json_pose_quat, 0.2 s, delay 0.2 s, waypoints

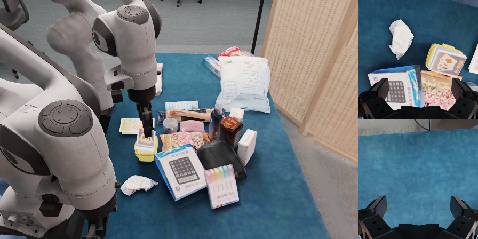R 234 -386 191, 0 0 -100, -2 100 0, 85. L 271 -78 213, 0 0 -100, -34 94 0, 85. Camera 406 -653 770, -4 73 -68, 100 6 0
{"right": {"position": [0.234, -0.386, 0.191], "rotation": [0.002, 0.008, -1.000, -0.001], "gripper": 0.085}, "left": {"position": [0.271, -0.078, 0.213], "rotation": [0.001, 0.171, -0.985, 0.001], "gripper": 0.085}}

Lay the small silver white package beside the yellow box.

{"right": {"rotation": [0.002, 0.007, -1.000, -0.001]}, "left": {"position": [0.269, -0.076, 0.214], "rotation": [0.000, 0.166, -0.986, 0.002]}}
